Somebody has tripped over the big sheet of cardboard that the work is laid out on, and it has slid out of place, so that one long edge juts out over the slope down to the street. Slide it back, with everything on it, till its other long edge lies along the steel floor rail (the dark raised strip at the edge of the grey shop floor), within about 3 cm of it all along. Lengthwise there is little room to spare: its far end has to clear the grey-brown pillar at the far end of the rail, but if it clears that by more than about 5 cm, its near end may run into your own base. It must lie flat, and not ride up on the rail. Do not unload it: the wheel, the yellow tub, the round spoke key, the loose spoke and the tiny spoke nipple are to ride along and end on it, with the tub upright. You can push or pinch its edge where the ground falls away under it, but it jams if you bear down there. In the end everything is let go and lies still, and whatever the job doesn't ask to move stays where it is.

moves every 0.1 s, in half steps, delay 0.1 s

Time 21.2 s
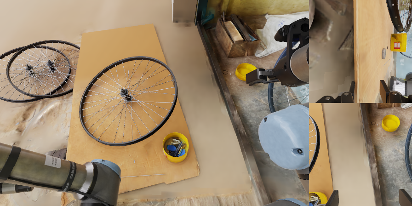C556 R578608340503588548600499496088 L386717297593533515533406505040

L462488495
L462488495
L462488495
L464488495
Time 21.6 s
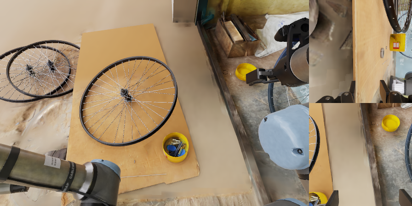C556 R578608340503588548600499496088 L383716296593534515533406505040

L468490495
L462466495
L458442493
L464446495
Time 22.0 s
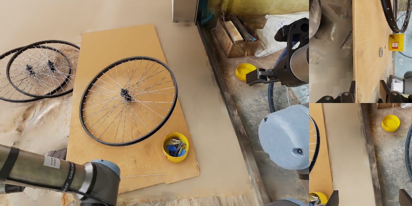C556 R578608340503588548600499496088 L378713296593533515533406505040

L472456495
L480474497
L488486498
L492494500
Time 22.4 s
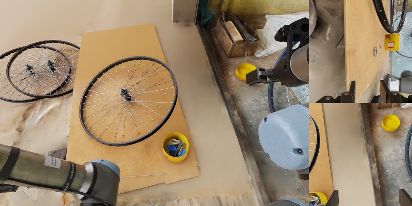C556 R578608340503588548600499496088 L375708295593533515533406505040

L494496500
L494498500
L496500500
hold
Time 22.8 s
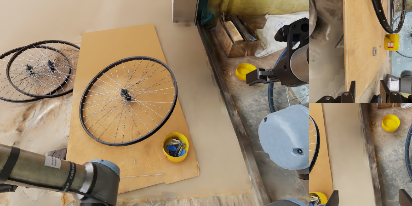C556 R578608340503588548600499496088 L375707295593534515533406505040

hold
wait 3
L494504506502502502500
L475514527510508510500
L448526559523518521500
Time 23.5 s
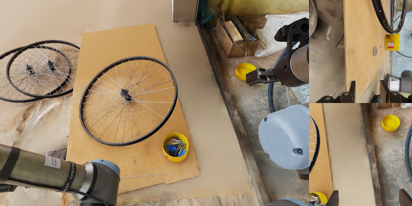C556 R578608340503588548600499496088 L374707295593534515534406505040

L417540602539532533500
L392550651557544544500
L375554703571558554500
L401542671559548544500
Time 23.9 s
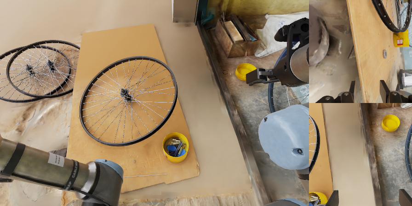C556 R578608340503588548600499496088 L365711306589544510545411487040

L402540710569558548500
L409534750577568550500
L433524706563556540500
L441518749571568542500
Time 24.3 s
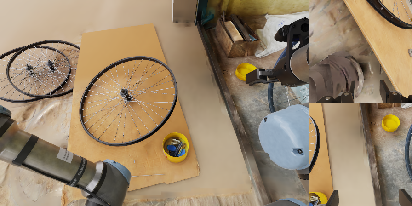C556 R578608340503588548600499496088 L353717330580559504554431452040

L461510777577576542500
L474504727563562534500
L491498752569568536500
L511490758569570534500
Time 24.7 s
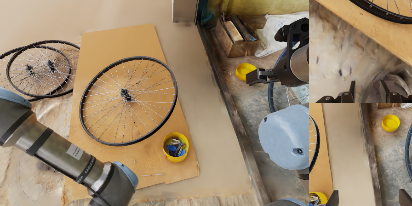C556 R578608340503588548600499496088 L346718360570572502545458421040

L515490704553554525500
L527486703553556525500
L533484679547550521500
L532486647538542517500
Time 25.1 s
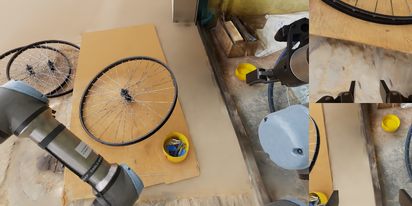C556 R578608340503588548600499496088 L347717384562578504529482406040

L525490603528528513500
L516494562516518506500
L509498534508508504500
L506500516
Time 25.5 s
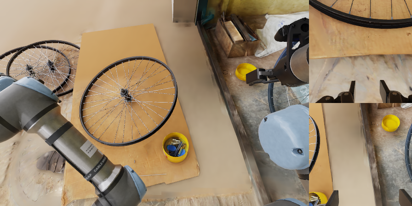C556 R578608340503588548600499496088 L351715401557582506513499401040

L504500508
L502502504
hold
hold
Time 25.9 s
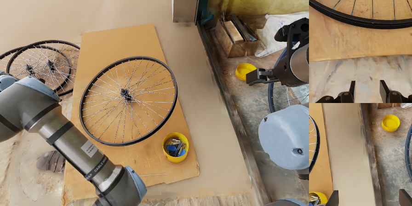C556 R578608340503588548600499496088 L351715402557582507512500401040

hold
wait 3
L506508500500500500461
L512518502500500500461
L520528505500500500461
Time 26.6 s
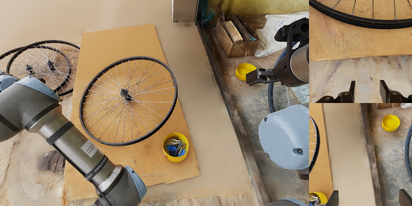C556 R578608340503588548600499496088 L351716402557582507512500401040

L528536503
L532542503500502498470
L532542503500502498484
L532544503
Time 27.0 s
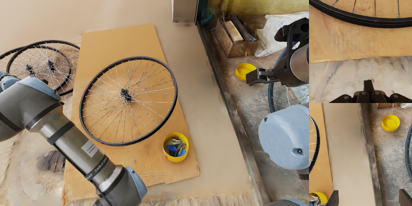C556 R578608340503588548600499496088 L353719403556582507512500401002

L532542503
L538536503
L542528503
L536520501
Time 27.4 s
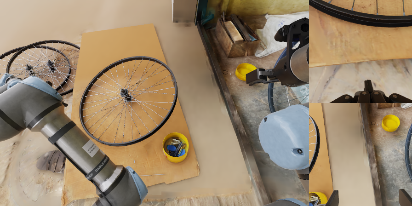C556 R578608340503588548600499496088 L357724404557582507512500401001

L536512501
L536506503
L534500503
L534500503
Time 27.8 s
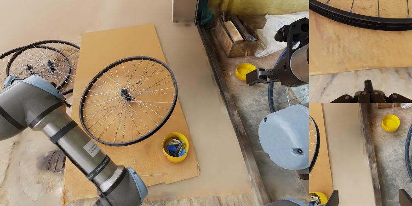C556 R578608340503588548600499496088 L361726404557582507512500401001

L534494503
L536490503
L536484503
L536482503
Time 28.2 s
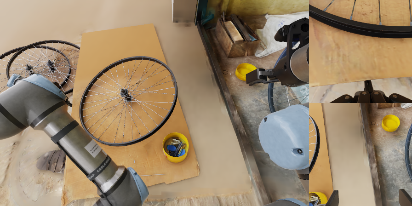C556 R578608340503588548600499496088 L364726405557582507512500401001

L544480505
L544480505
L544480505
L544480505
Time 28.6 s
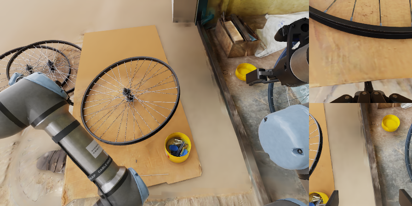C556 R578608340503588548600499496088 L368724405556582507512500401001

L544480505
L542476505
L542476505
L542476505
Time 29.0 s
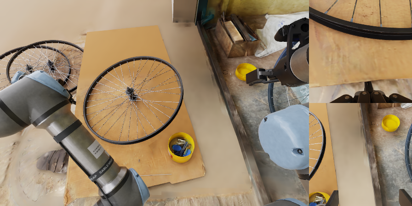C556 R578608340503588548600499496088 L372722406557582507512500401001

L542480505
L500500500
hold
L494500500
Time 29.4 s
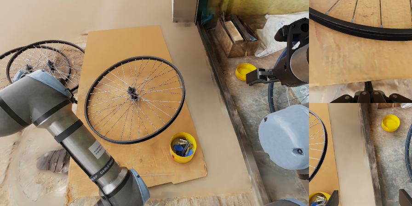C556 R578608340503588548600499496088 L374721407557582507512500401001

L492500500
L492500500
L494498500
L496498500
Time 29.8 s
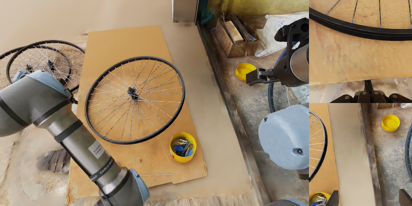C556 R578608340503588548600499496088 L374721406557582506512500401001

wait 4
L502496502
L504494502
L506492502
L510490502
L514488502
L518486504
L522486505
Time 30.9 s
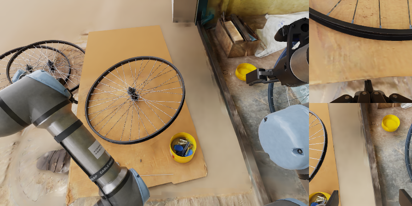C556 R578608340503588548600499496088 L373721407557582507512500401001

L526488503
L528488503
L528486503
L528488503
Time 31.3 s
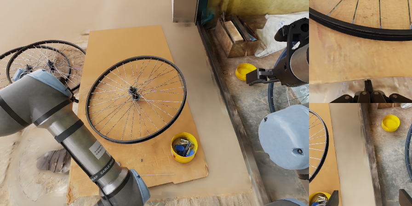C556 R578608340503588548600499496088 L375719407557582507512500401001

L528488503
L528492501
L530494501
L530496501
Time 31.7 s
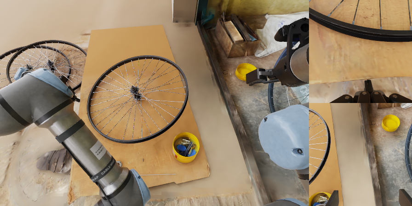C556 R578608340503588548600499496088 L378718408557582507512500401001

L530496503
L530498503
L530498503
L528498503
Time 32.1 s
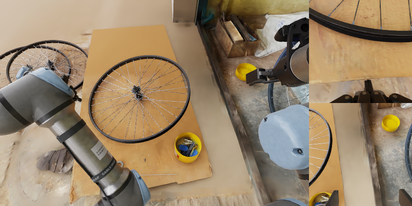C556 R578608340503588548600499496088 L380717408557582507512500401001

L528498503
L528498503
L530498503
L530498503
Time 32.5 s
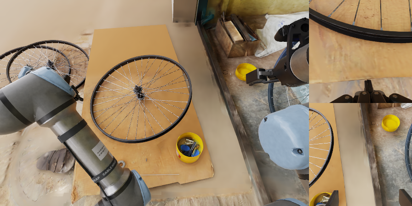C556 R578608340503588548600499496088 L383717409557582507512500401001

L530498501
L530498501
L530498501
L528498503
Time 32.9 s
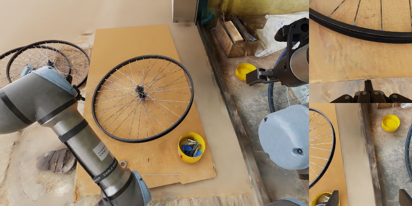C556 R578608340503588548600499496088 L385717409557582507512500401001

L528498503
L528498503
L530498503
L530498503
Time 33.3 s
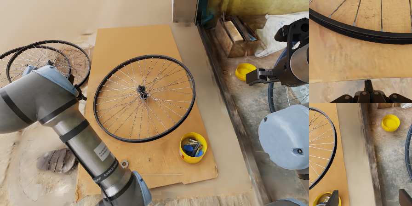C556 R578608340503588548600499496088 L388717410557582507512500401001

L530498503
L530498501
L528498501
L528498501
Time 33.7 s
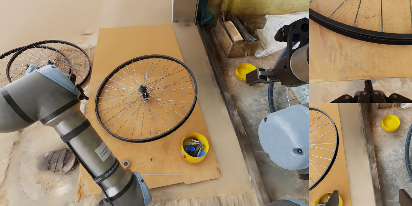C556 R578608340503588548600499496088 L390717410557582507512500401001

L528498503
L530498503
L530498503
L530498503
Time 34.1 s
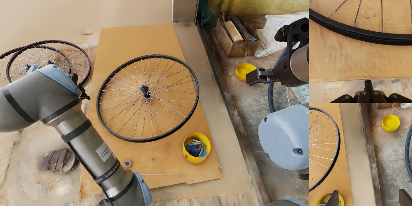C556 R578608340503588548600499496088 L393717411557582507512500401001

L530498501
L528498501
L528498501
L528498501
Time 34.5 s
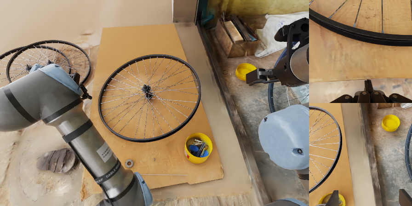C556 R578608340503588548600499496088 L395716411557582507512500401001

L528498503
L530498503
L530498503
L530498501
